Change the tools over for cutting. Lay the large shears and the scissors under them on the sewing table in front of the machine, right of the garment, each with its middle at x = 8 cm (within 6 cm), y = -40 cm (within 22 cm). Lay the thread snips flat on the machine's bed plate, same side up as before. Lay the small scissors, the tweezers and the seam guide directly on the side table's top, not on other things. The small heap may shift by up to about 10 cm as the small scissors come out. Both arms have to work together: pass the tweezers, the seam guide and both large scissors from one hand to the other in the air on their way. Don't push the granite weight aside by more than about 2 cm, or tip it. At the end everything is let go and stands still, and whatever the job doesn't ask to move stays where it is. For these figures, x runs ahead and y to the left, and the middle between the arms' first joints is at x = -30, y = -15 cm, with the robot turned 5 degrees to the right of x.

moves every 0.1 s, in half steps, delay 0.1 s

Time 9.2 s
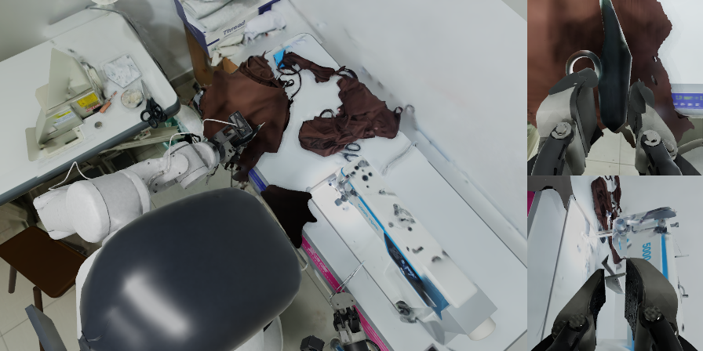C570 R543752264474513596520404519014e550683154 L483760371551566555558522421021e377724309

R503498503 L603508425501534499490
R503498503 L605512420500534500490
R503498503 L605516415501536499490
R503498503 L606518413501536499490
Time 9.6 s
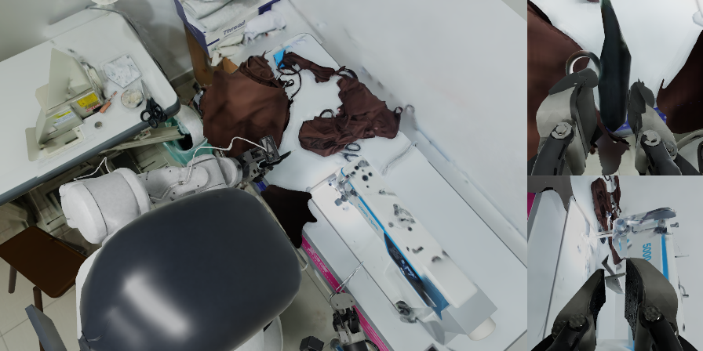C570 R543752264473513596520404518014e551683154 L504763354563566541536522409021e386730316

L600524411500536500490
L597524413501534499490
L590526418501530499490
L586528422501530499490
